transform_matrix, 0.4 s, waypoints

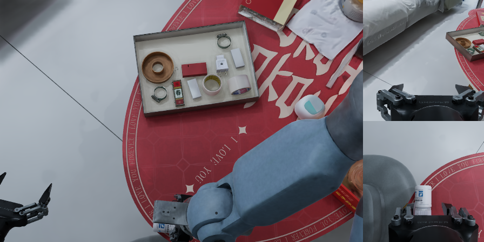R 208 24 65, 3 25 -97, 99 -12 0, 53. L 299 330 129, 77 -22 -59, -25 -97 3, 104. Camera 163 4 1101, 25 -1 -97, -2 -100 0
right matrix: 0.112 0.993 0.028 0.208 0.960 -0.116 0.255 0.024 0.256 -0.002 -0.967 0.065; gripper: 0.053
left matrix: 0.581 -0.255 0.773 0.299 -0.128 -0.966 -0.223 0.330 0.804 0.031 -0.594 0.129; gripper: 0.104

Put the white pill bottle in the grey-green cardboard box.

right matrix: 0.114 0.993 0.026 0.194 0.959 -0.116 0.257 0.025 0.259 -0.005 -0.966 0.060; gripper: 0.054
